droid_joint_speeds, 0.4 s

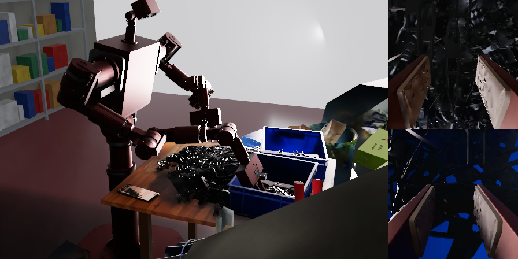R joints 162 -100 -89 -36 -6 69 12, 653 -180 64, 47 6 -88, -6 -99 -10, 28. L joints 33 69 -19 -122 -41 87 3, 324 156 116, 24 -37 -90, -97 -7 -23, 35. Camera 923 -1679 872, -32 88 -34, 94 34 0

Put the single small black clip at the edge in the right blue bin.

[-0.01, 0.00, 0.00, -0.01, -0.02, 0.00, 0.01, 0.40, 0.14, -0.05, 0.02, 0.21, 0.07, -0.35, 0.20, 0.54]
